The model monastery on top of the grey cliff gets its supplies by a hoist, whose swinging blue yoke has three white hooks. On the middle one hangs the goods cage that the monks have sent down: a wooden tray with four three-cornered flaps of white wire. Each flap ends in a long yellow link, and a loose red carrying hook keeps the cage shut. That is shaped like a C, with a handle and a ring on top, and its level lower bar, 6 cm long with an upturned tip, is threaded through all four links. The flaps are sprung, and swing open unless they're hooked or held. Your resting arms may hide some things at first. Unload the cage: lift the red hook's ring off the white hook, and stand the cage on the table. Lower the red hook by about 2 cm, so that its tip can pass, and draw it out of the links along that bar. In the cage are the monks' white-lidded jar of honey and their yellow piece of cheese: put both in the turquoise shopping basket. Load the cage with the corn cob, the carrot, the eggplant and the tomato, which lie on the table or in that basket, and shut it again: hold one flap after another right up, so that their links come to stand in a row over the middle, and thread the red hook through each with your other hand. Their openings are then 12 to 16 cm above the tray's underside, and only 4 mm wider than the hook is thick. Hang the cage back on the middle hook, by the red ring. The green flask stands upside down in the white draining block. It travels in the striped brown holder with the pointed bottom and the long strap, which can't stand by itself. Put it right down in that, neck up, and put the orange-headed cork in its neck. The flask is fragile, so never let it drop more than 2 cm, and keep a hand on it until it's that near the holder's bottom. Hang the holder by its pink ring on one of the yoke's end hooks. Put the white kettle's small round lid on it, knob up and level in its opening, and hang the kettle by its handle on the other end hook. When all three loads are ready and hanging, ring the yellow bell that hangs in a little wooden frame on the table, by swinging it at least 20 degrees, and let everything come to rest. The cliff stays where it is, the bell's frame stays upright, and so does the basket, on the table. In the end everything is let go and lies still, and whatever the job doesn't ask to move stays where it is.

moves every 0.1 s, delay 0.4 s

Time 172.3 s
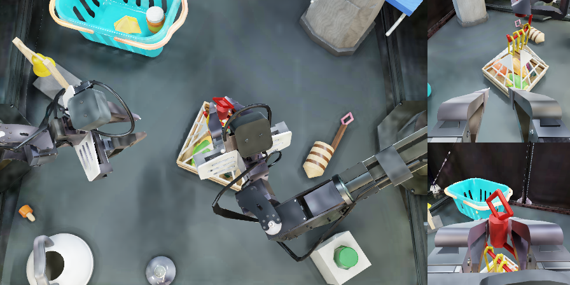C574 R503659313464521591407497464018 L466670308577558527469498595027

L478486494498514492507
L480488495499512491510
L484491496499510491507
L487494497499508492500
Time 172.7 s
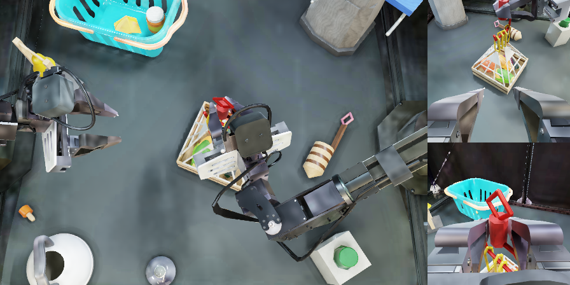C574 R503659313464521591407497464018 L458663305583555508488503599041

L493499499499504496500
L495501500500502497507
L496501500501502497507
L496501499502503496500
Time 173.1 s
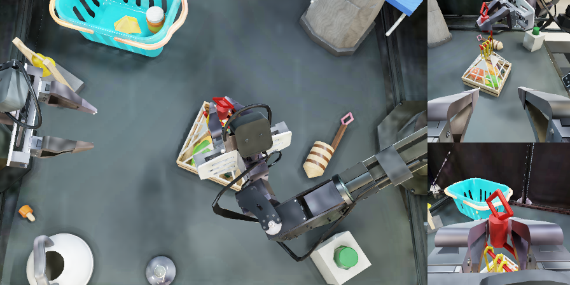C574 R503659313464521591407497464018 L451657303590544494505504600051

L496501499502503496500
L496502500501502497500
L497502501501502497500
L499503502
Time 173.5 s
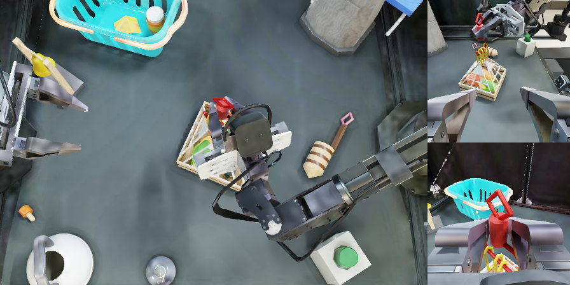C574 R503659313464521591407497464018 L449655302592538490509503600057

L502505502
L504505501501499502500
L504506500
L504506500
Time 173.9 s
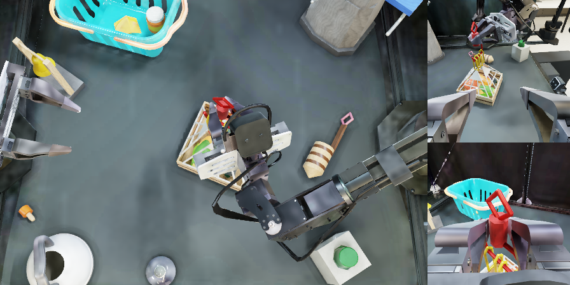C574 R503659313464521591407497464018 L446653301594533487513501599057

L504505500
L504506500
L504506500
L504506500
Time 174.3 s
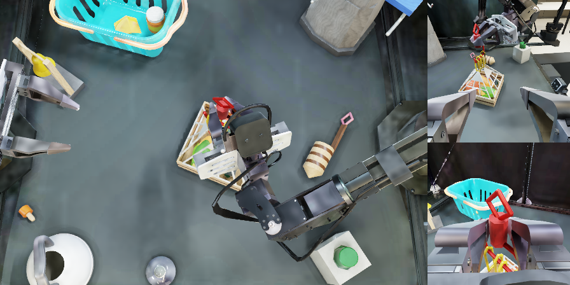C574 R503659313464521591407497464018 L446653302594532488512501599057

L504506500
L504506501
L504505500
L504505500
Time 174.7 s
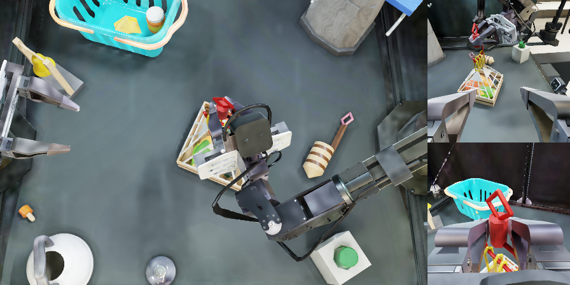C574 R503659313464521591407497464018 L446653301594532488513501599057

L504505500
L504506500
L504505500
L504506500
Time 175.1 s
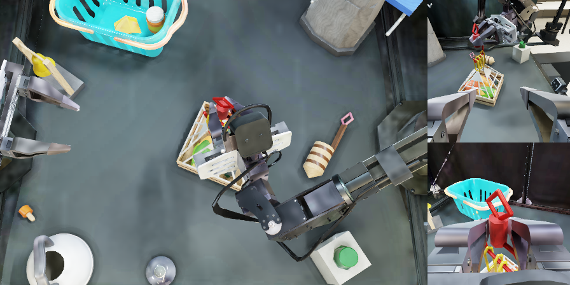C574 R503659313464521591407497464018 L446653302594532488513501599057

L504505500
L504506500
L503504500
L503503500
L502502500
L502503500
L502503500
L502503500
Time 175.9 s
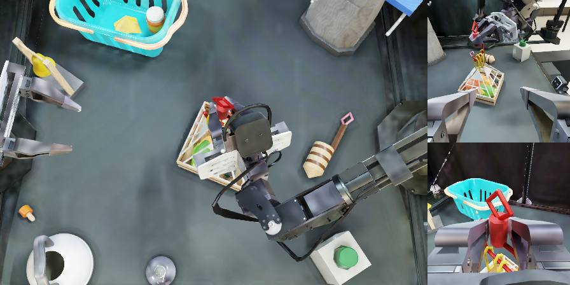C574 R503659313464521591407497464018 L447654302593534488512500599057

L502502500
L503502500
L503502500
L502502500
L503501500
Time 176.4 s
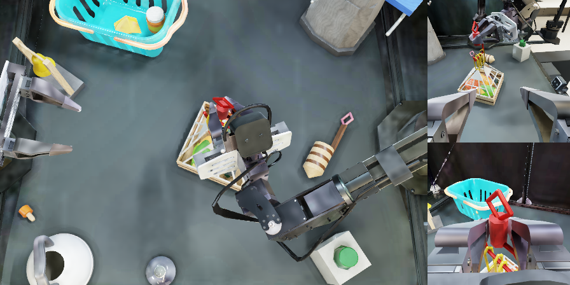C574 R503659313464521591407497464018 L447654302593534488512501599057

L502502500
R500490500499501501490 L502502500
R500482501 L503503500
R500472500 L502501500
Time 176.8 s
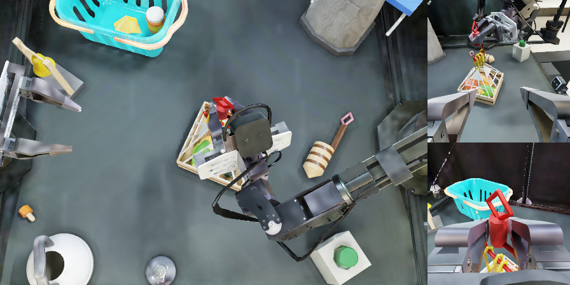C574 R503659313464521591407497464018 L447654301593534488512501599057

R499466500 L502502500
R505467507 L502502500
R511470514500502502490 L503502501
R520482523500506501490 L502501500
